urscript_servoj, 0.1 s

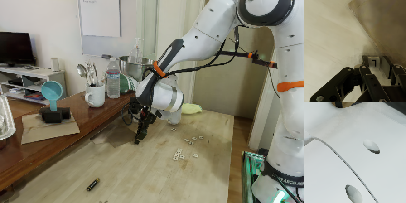R joints -11 19 10 -136 49 172 104, 559 -33 16, 32 16 -93, 43 -90 0, 29. Camera 223 634 518, 35 -86 -38, -92 -39 5
servoj([-0.1857, 0.3363, 0.1723, -2.3786, 0.8591, 3.0000, 1.8113])
rq_move(171)

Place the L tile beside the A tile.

servoj([-0.1857, 0.3373, 0.1729, -2.3786, 0.8592, 3.0023, 1.8113])
rq_move(181)
